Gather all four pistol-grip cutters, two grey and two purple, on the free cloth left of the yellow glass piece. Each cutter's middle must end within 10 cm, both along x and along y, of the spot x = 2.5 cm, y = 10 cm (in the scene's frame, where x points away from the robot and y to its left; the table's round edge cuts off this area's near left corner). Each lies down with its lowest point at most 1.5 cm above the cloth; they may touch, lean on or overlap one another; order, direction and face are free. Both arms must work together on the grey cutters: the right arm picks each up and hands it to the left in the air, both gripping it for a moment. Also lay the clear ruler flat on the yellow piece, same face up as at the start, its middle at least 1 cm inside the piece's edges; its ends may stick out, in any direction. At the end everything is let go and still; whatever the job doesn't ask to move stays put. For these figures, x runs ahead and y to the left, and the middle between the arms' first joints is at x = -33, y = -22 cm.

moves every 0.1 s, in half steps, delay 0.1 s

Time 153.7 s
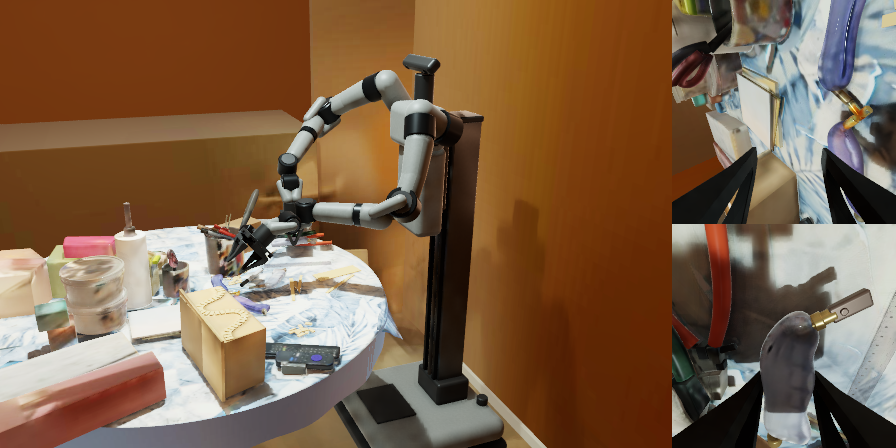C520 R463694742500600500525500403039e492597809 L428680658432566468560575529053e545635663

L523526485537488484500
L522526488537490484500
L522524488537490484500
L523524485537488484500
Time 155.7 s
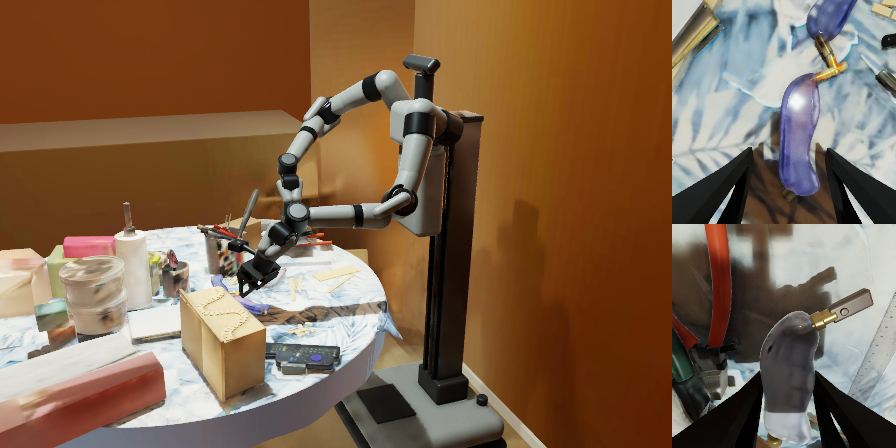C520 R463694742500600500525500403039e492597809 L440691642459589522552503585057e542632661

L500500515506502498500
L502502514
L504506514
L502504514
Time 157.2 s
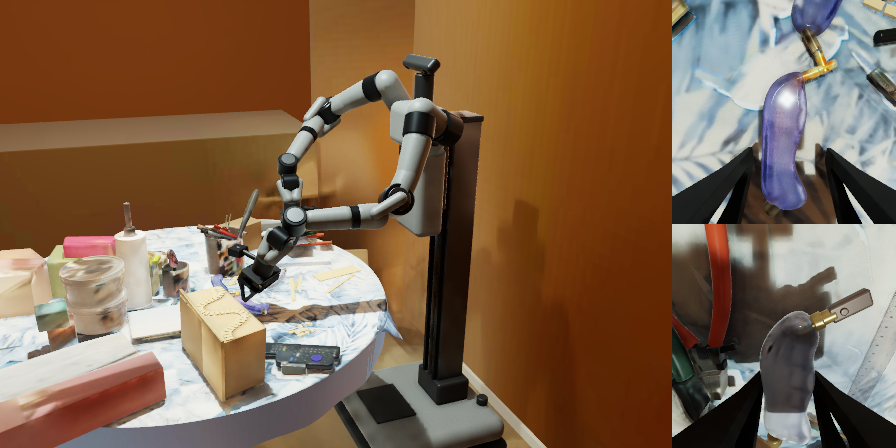C520 R463694742500600500525500403039e492597809 L440696646464590526553497585057e540632663

L486512495492498502500
L488508493493498504500
L489508491493498504500
L494512491495498504500
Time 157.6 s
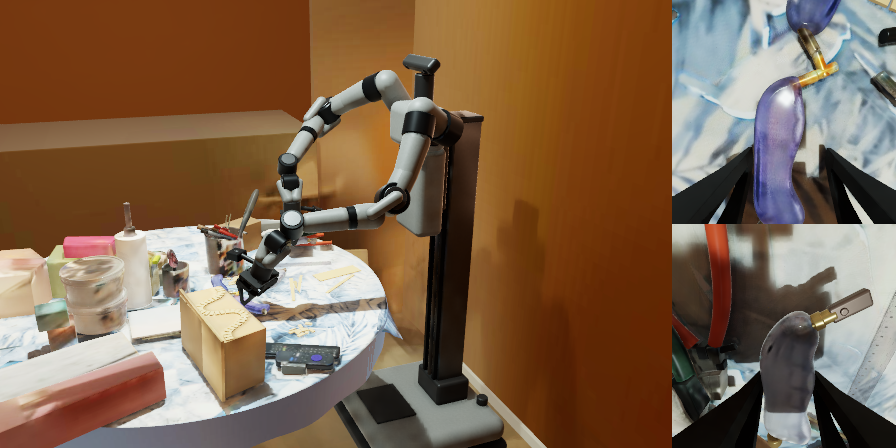C520 R463694742500600500525500403039e492597809 L439700648465590525553497584057e537632665

L494510487495498504500
L492508488493498504500
L493506489492498502500
L492504492493498504500
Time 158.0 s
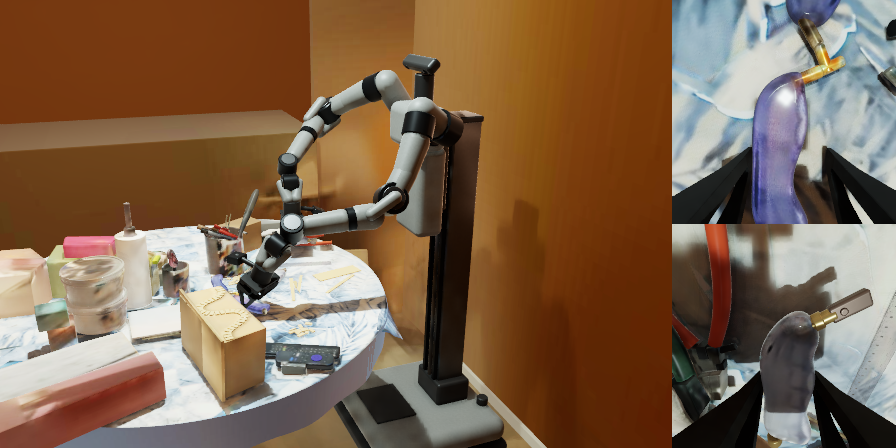C520 R463694742500600500525500403039e492597809 L440702648465590525553497585057e537632666

L491506490495498504500
L493506489495498504500
L495504489495498504500
L493500489493498504500
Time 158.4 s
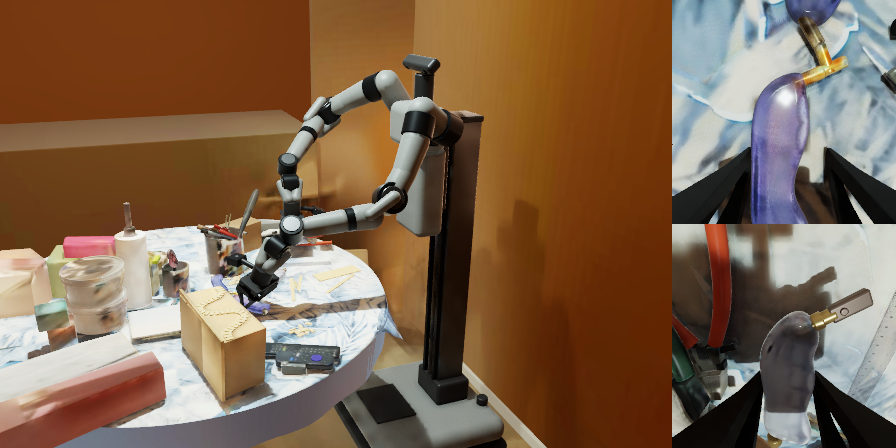C520 R463694742500600500525500403039e492597809 L439703648465590526553497584057e536632667

L492498488493498504500
L492498488493498504500
L493498489495498504500
L496498493
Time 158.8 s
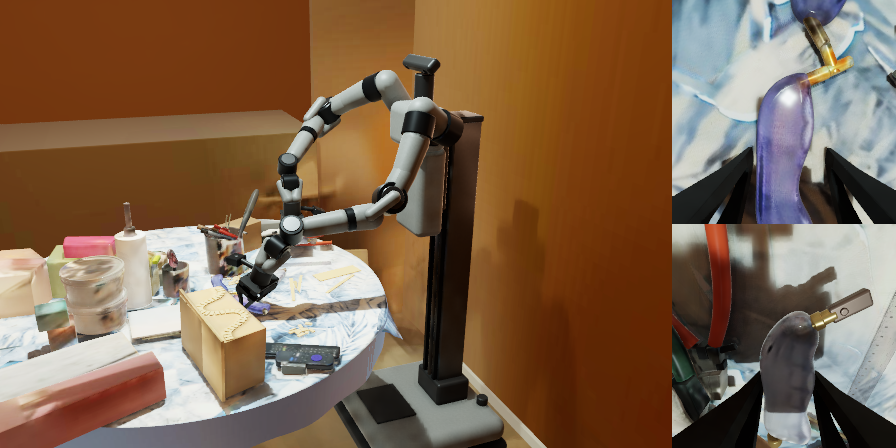C520 R463694742500600500525500403039e492597809 L439703647464590524553499585057e536632667

L499500496
L499500496
hold
hold
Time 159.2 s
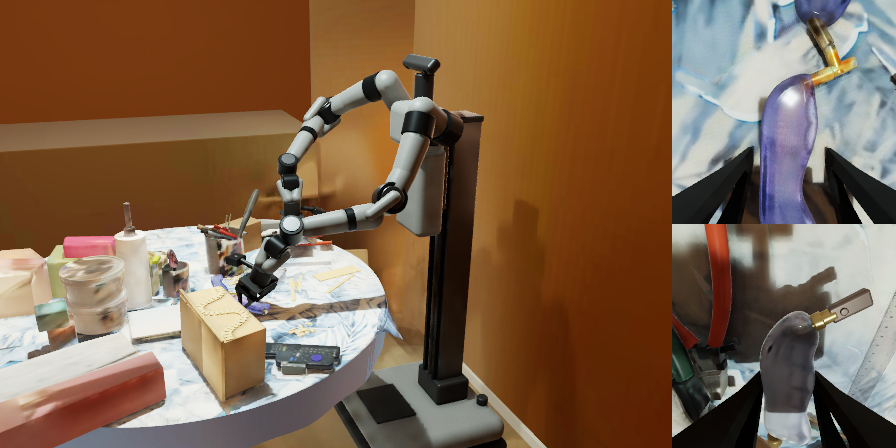C520 R463694742500600500525500403039e492597809 L438703647464590523553500585057e536632667

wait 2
L500504500
L500508500
L501506502
L501504502
hold
